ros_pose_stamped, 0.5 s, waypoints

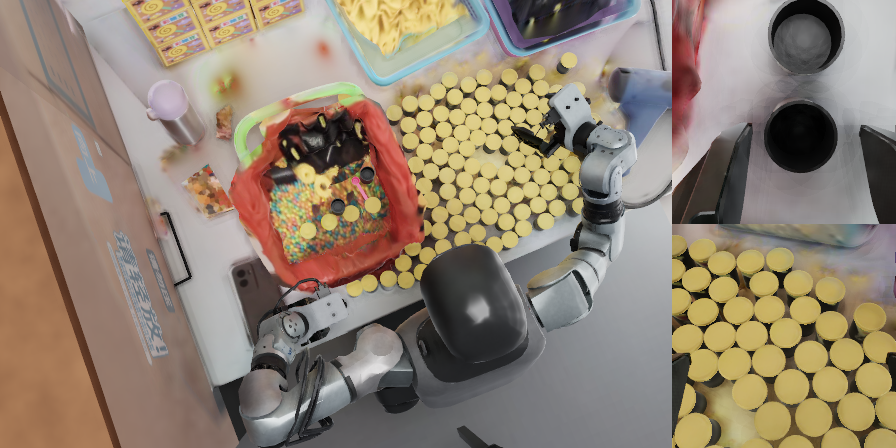R 303 -270 170, 71 34 -62, 38 -92 -8, 82. L 100 204 34, 1 -42 -91, -100 -7 2, 45. Camera 84 178 1325, 13 -5 -99, -34 -94 0
right_pose: {position: {x: 0.3035, y: -0.2695, z: 0.1703}, orientation: {x: -0.886, y: -0.158, z: -0.419, w: 0.120}}
right_gripper: {position: 0.0818}
left_pose: {position: {x: 0.1004, y: 0.2042, z: 0.0344}, orientation: {x: 0.714, y: -0.666, z: 0.151, w: 0.152}}
left_gripper: {position: 0.0449}

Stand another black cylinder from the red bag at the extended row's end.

right_pose: {position: {x: 0.3035, y: -0.2696, z: 0.1704}, orientation: {x: -0.886, y: -0.158, z: -0.420, w: 0.119}}
left_pose: {position: {x: 0.1125, y: 0.2150, z: 0.0986}, orientation: {x: 0.571, y: -0.785, z: 0.136, w: 0.198}}
left_gripper: {position: 0.0455}
